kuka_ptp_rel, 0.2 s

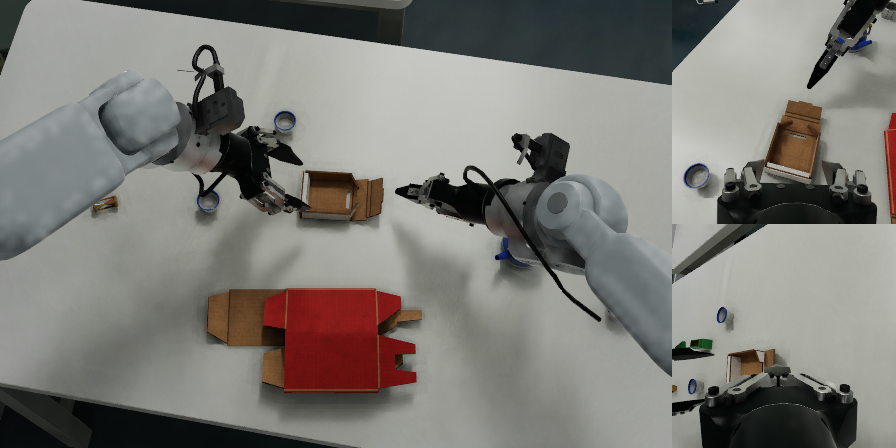R joints 14 46 -69 73 138 -34 3, 636 -98 45, 37 66 -66, 1 -71 -70, 0. L joints -35 -65 99 -63 -76 12 41, 632 33 55, 12 -58 -80, -97 -24 3, 65. Camera 104 -50 1204, 38 3 -92, 7 -100 0

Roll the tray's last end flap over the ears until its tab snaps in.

R: PTP_REL {A1 0.02, A2 0.08, A3 -0.01, A4 -0.10, A5 -0.44, A6 -0.10, A7 -0.34}
L: PTP_REL {A1 1.56, A2 -2.26, A3 0.66, A4 6.73, A5 3.77, A6 -7.89, A7 8.08}
L: GRIP(75.7)
